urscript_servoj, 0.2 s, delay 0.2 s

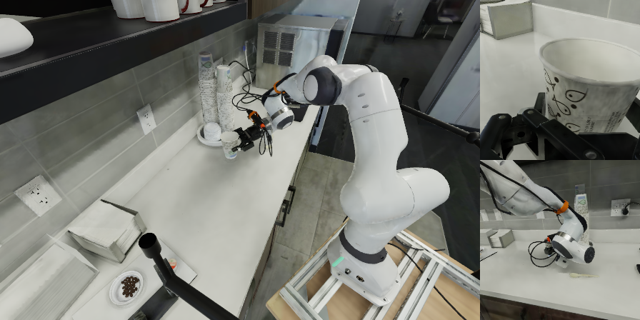R joints -25 47 5 -97 73 100 38, 654 11 89, 24 94 -24, 97 -25 1, 76. Camera -32 501 758, 57 -47 -67, -63 -78 0
servoj([-0.4389, 0.8245, 0.0851, -1.6846, 1.2824, 1.7503, 0.6578])
rq_move(23)

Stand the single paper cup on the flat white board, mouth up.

servoj([-0.4437, 0.7790, 0.0849, -1.7251, 1.2776, 1.7370, 0.6658])
rq_move(21)
